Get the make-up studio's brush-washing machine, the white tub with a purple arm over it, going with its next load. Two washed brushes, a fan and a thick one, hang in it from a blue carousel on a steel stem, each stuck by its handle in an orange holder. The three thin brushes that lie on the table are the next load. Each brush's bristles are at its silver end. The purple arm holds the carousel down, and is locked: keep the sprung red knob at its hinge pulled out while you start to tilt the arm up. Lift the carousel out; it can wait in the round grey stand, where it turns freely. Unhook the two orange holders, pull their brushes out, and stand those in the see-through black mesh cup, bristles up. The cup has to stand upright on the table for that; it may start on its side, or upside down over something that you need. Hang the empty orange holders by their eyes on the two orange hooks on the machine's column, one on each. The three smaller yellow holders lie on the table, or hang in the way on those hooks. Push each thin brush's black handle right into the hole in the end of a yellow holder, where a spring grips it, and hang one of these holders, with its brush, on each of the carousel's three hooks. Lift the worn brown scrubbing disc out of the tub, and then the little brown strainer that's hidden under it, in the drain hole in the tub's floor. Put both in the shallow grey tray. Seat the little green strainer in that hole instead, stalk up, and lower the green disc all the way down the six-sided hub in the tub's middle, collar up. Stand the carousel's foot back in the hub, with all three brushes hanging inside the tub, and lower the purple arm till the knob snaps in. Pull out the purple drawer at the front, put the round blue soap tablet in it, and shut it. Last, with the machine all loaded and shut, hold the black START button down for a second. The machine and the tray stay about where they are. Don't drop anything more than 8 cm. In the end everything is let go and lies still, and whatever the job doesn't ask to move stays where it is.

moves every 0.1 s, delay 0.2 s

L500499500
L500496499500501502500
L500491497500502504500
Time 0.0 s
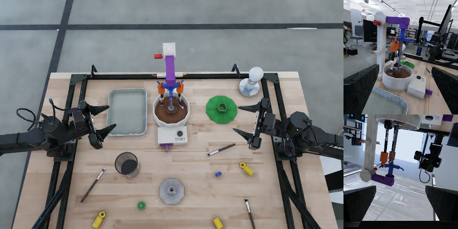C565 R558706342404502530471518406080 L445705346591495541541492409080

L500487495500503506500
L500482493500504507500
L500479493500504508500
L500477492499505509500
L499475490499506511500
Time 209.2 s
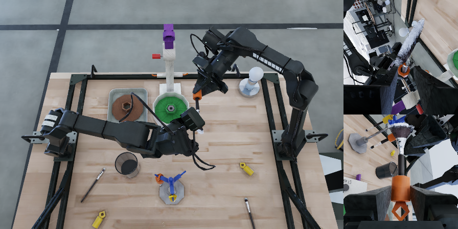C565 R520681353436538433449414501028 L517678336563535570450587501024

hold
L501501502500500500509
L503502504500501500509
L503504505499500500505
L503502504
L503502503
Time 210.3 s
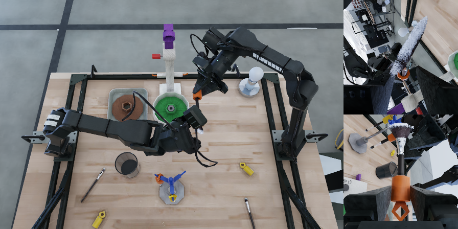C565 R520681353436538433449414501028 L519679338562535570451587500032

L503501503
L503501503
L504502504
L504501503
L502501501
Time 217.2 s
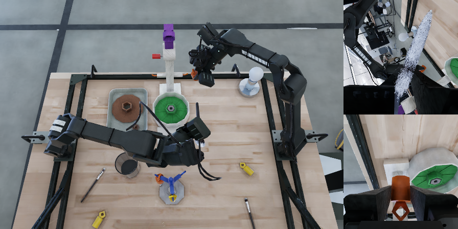C565 R523720398452588496502496400028 L521681330563535569451587501010

hold
hold
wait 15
L499501499498501500491
L496506499491503501491
L490510499482506502491
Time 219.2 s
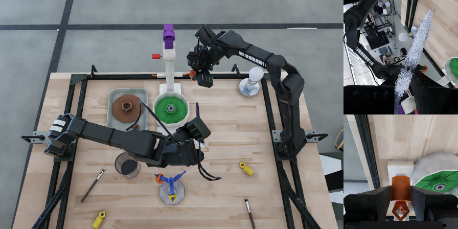C565 R522722399453588497505500400028 L521681330563536569451587501010

L484513497476507503491
L480514493474507504491
L480511492477505504491
L485507494484502503491
L494503498493500501491
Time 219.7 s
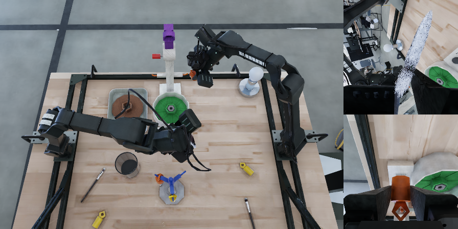C565 R522722399453588497505500400028 L515686328566558547446581477010

hold
hold
hold
hold
hold
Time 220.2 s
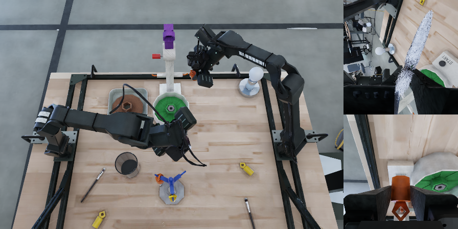C565 R522722399453588497505500400028 L512688327566564540445577469010

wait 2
L497503498499501501491
L487508493495503504491
L475515486489505507491
L461523479484507510491
L449528475480507513491
L440531472478507516491
L433530470477505518491
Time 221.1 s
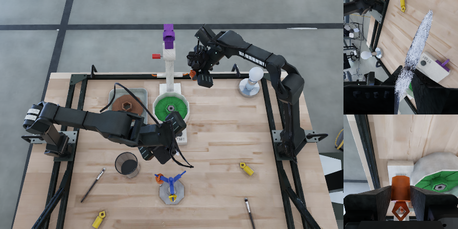C565 R522722399453588497505500400028 L500694321561576525435565461010

L430529471477504519491
L433524474478502518491
L441520479481501516491
L453514483486500512491
L471507490491500507491
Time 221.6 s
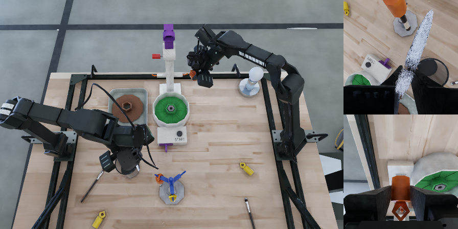C565 R522722399453588497505500400028 L467708307536593488418525448010

L488502495496500503491
hold
hold
hold
hold
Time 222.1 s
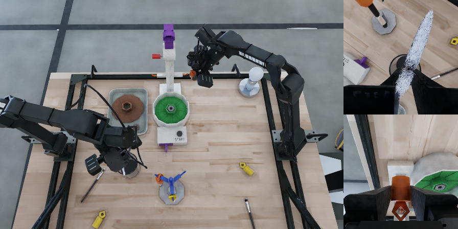C565 R522722399453588497505500400028 L457711304528594478417512446010

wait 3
L501506500
L501512500
L500515501
L500515501
L500515500
L500515499
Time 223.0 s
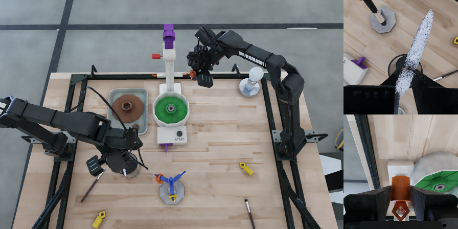C565 R522722399453588497505500400028 L457715304528594478417512446010

L500516500
L500516500
L500513500
L500513500
L500513500
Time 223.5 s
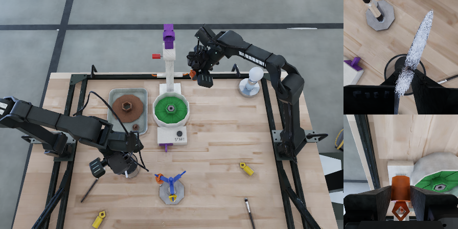C565 R522722399453588497505500400028 L457722304528594478417512446010

L500514500
L500512500
L500510500
L499510500
L500509500
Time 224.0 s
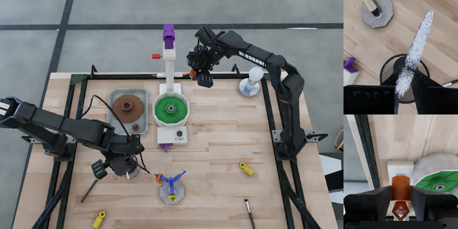C565 R522722399453588497505500400028 L457728304528594478417512446010

L500508500
L500507500
L500505500
L500505500
L499505500
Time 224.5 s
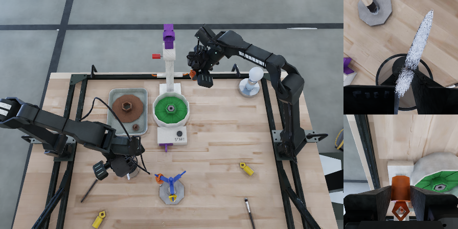C565 R522722399453588497505500400028 L457732304528594478417512446010

L499506500
L500505500
L500506500
L500506500
L499506501
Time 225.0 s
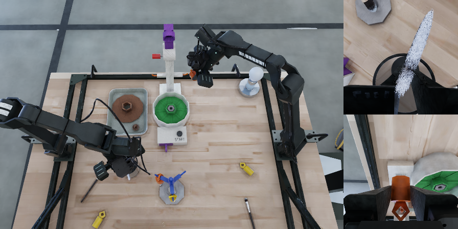C565 R522722399453588497505500400028 L457734304528594478417512446010

L500505500
L500506500
L500506500
L499505500
L499503500
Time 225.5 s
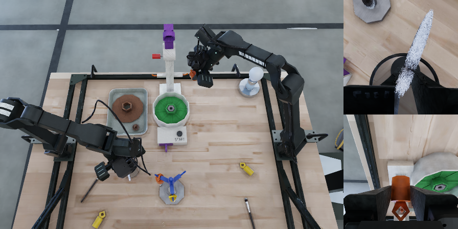C565 R522722399453588497505500400028 L457736304528594478417512446010

hold
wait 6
L500500499500500500515
L500500500500500500515
L500500500500500500512
hold
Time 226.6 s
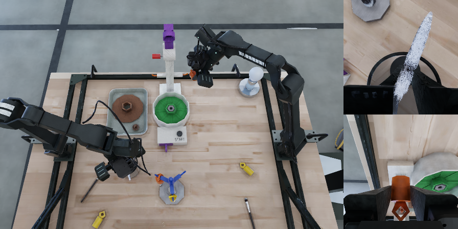C565 R522722399453588497505500400028 L457737304528594478417512446017

hold
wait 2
L497489503
L494478505
L492465507
L490458507
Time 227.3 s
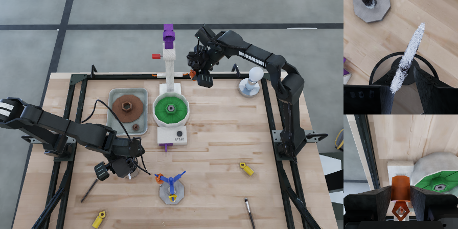C565 R522722399453588497505500400028 L457735304528594478417512446024

L494460505
L495468504
L498483502
L499494501
hold
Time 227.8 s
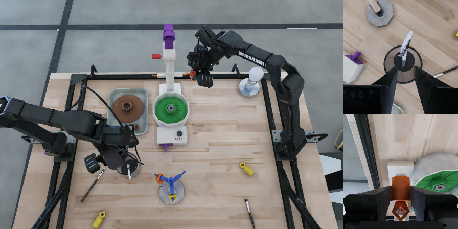C565 R522722399453588497505500400028 L453718307528594478417512446024

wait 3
L501499501501499500500
L504499503501496500500
L509498507502491499500
L513496511503487498500
L517494515504483497500
L520494518505479497500
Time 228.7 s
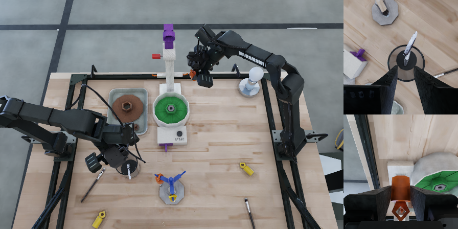C565 R522722399453588497505500400028 L455716309530594482421514440024

L523492521505476496500
L525490524504474494500
L526488526504471492500
L526485528504469490500
L526483529504468488500
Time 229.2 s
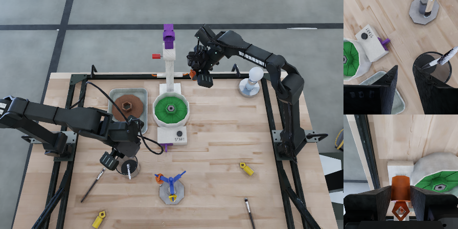C565 R522722399453588497505500400028 L466713319540592503451524416024

L526481530503467487500
L525479531502467485500
L523478531502467483500
L521477530501468481500
L519476529501469480500
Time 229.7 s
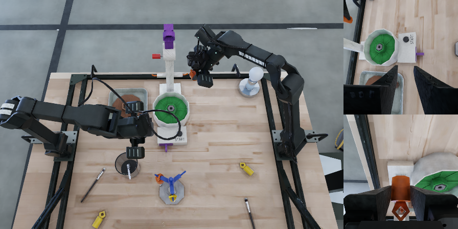C565 R522722399453588497505500400028 L479704333549580534510534406024

L516476527501471480500
L513476525501473480500
L511477523500476480500
L509479521500479481500
L507481518501481483500
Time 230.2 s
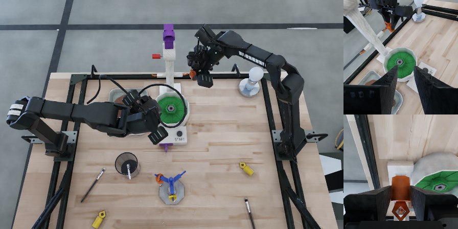C565 R522722399453588497505500400028 L487693346550561561563523426024

L505485515501484485500
L504487511500488487500
L503491508500491491500
L501494505500495495500
L500498502500498498500
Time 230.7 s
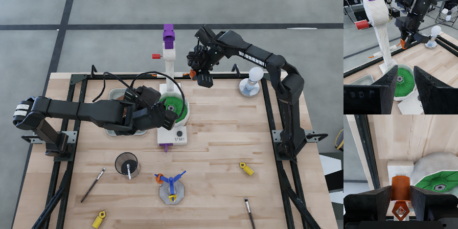C565 R522722399453588497505500400028 L491685353545548575585503447024

hold
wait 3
R492504499
R485507498
R487506499
R489504500500500506490
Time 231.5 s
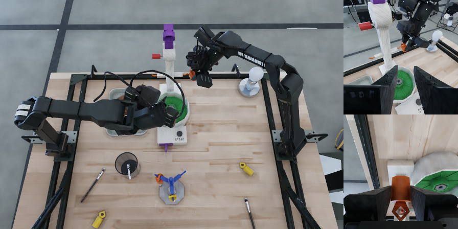C565 R520723399453588497505499400028 L491684354544547577586501450024

R490503501500500511490
R490505499500500511490
R492502500500500511490
R494501500500500510490
R494500500500499510490
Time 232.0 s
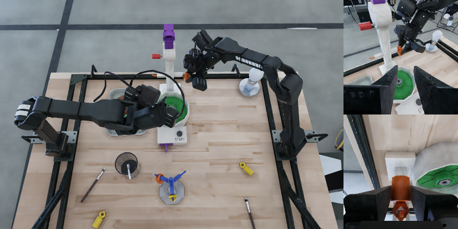C565 R515726398442582497504500400028 L491684354544547577586501450024

R496500500500500507490
R496501500500500507490
R496501500500500509490
R495501500500500510490
R497501499500500506490
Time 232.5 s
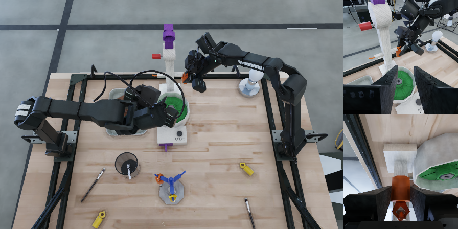C565 R512727398431572497505500400028 L491684354544547577586501450024

hold
hold
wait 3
R500499500500500500517
R500500500500500500517
R500500501500500500515
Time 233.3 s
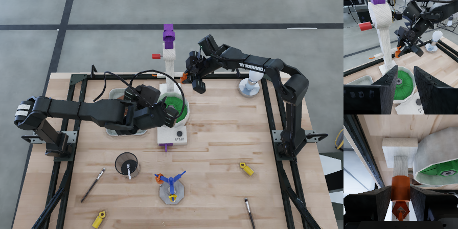C565 R511727398426567497504500400028 L491684354544547577586501450024

hold
hold
hold
hold
R506495500
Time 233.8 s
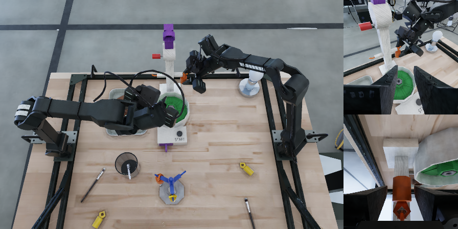C565 R511727398426567497504500400043 L491684354544547577586501450024

R512489500
R516481500
R517476500
R513476500
R509478500
R504487499
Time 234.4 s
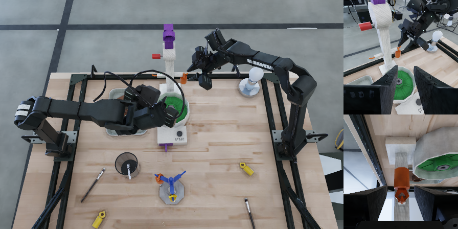C565 R517720399426567497504500400043 L491684354544547577586501450024

R502496500
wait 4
L500501499500501501500
L499504495501504504500
L497509489501508508500
L495513484500512512500
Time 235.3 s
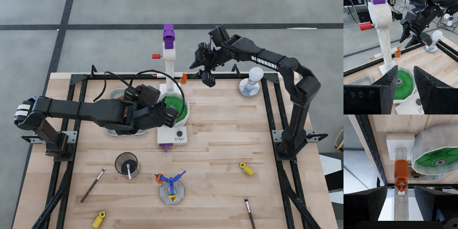C565 R519715399426567497504500400043 L491684354545547576586502449024

L493517479500516515500
L491520474501520518500
L488524470501524520500
L484526467501527521500
L480528464502530522500
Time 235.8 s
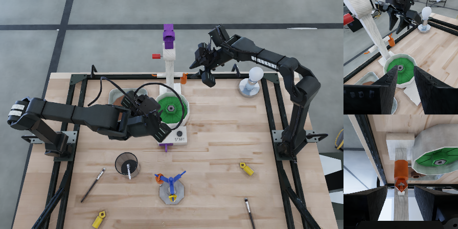C565 R519715399426567497504500400043 L487691344550558564567521429024

L477528463502532522500
L473530462502534522500
L469530462502536521500
L465530463502537520500
L463528464501537519500
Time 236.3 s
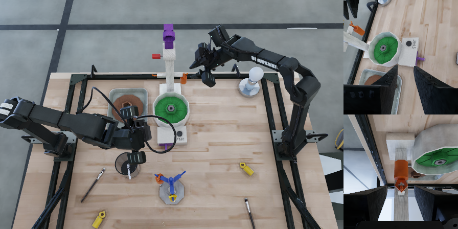C565 R519715399426567497504500400043 L476705327552577537509538408024

L461527466501537517500
L461525468500536515500
L461523472500534513500
L462520476499532512500
L464518479498530510500
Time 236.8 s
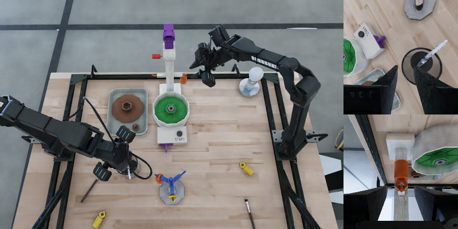C565 R519715399426567497504500400043 L457718310541591507443532425024

L467515482497526509500
L471513485498523507500
L476510489498518505500
L482507492498513504500
L489504495499507502500
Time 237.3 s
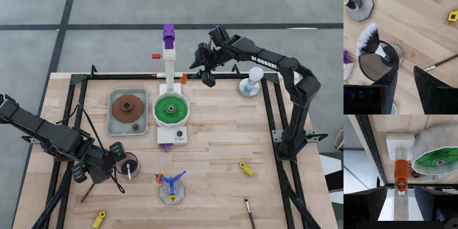C565 R519715399426567497504500400043 L441725301525596489411519458024

L496502498
hold
hold
hold
hold
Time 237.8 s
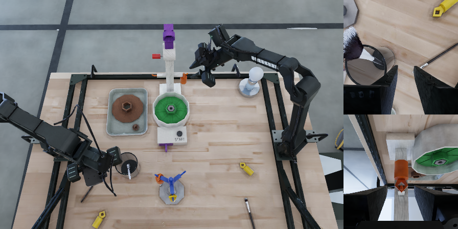C565 R519715399426567497504500400043 L437726299522596485407516466024

hold
L498503498500503501500
L493511492500511503500
L485521485500521505500
L478527480500530506500
L472531479499535507500
L467533479498538507500
L465531482497537507500
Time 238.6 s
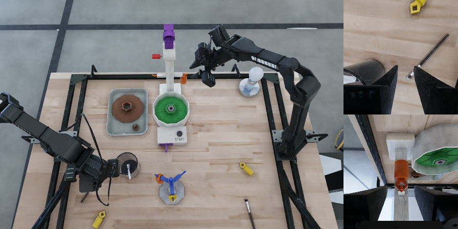C565 R519715399426567497504500400043 L431735293509598480400509497024

L467526487497532506500
L473519492497525505500
L482512496498516504500
L493505499499507502500
L498501499
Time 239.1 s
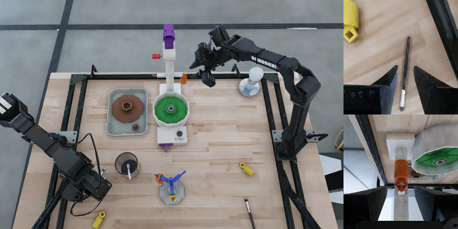C565 R519715399426567497504500400043 L417748286487596477413500549024

hold
hold
hold
hold
L500503500
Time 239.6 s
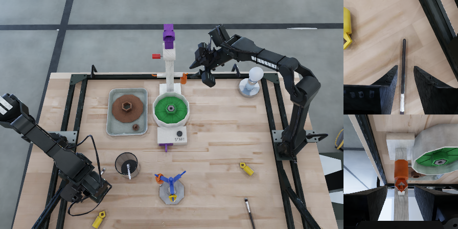C565 R519715399426567497504500400043 L416748286485596477415499552024

L500504500
L500505500
L501505500
L501505500
L501505500501499500500
L500505499
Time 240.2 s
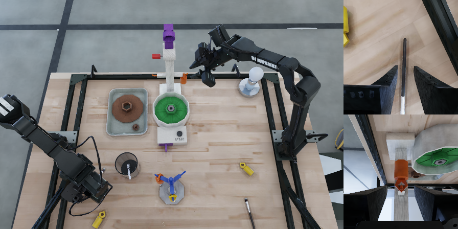C565 R519715399426567497504500400043 L416750286485596477415499552024

L500505500
L500505500
L500504500
L500503500
L500504500
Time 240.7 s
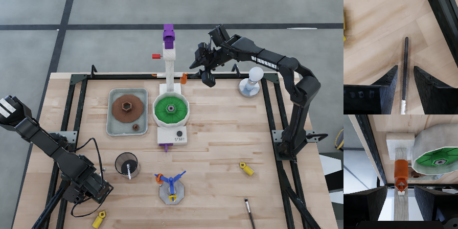C565 R519715399426567497504500400043 L416753285485596477414499551024

L500504500
L500504500
L500503500
L499504500
L500500500
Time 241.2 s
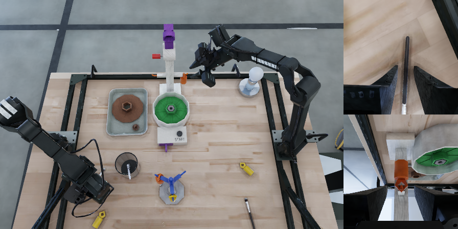C565 R519715399426567497504500400043 L416754285485596477414499551024

L500500500
hold
L500499499
hold
hold
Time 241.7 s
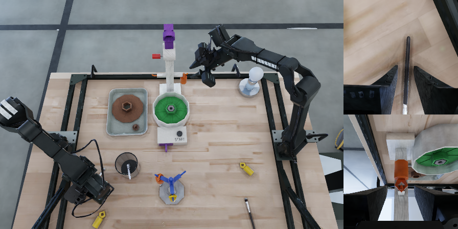C565 R519715399426567497504500400043 L416755285485596477414499551024

hold
hold
L500500500500500500476
L500500500500500500476
L500500500500500500488
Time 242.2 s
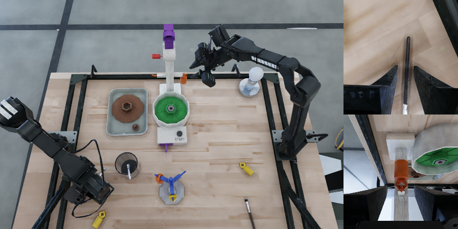C565 R519715399426567497504500400043 L416754285485596477414499551018

hold
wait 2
L500493500
L500485500
L499481500
L500481500
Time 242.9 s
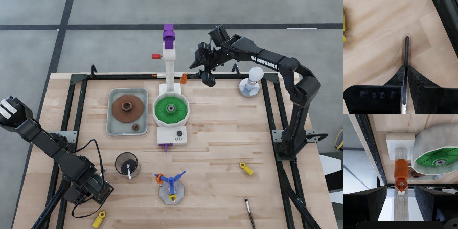C565 R519715399426567497504500400043 L417753285486596477414500551005

L501489500
L500496500
hold
hold
hold
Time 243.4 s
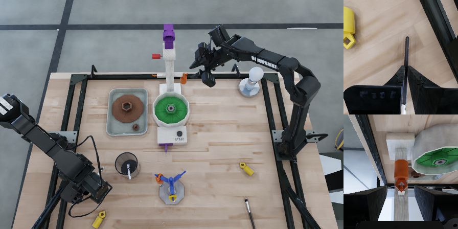C565 R519715399426567497504500400043 L416747285485596477414499551005

L507495502498495499496
L523481507496482496496
L540464517493467492496
L548452529491458490496
L544449539491456489496
L532454539492461490496
L518469527495475493496
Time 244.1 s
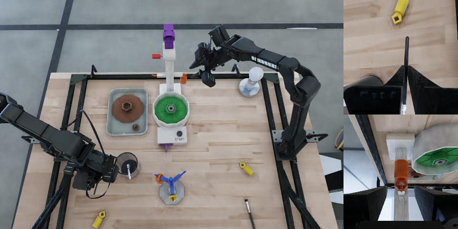C565 R519715399426567497504500400043 L432732294510594466401513507005

L507487512498490497496
L501497503
hold
hold
hold
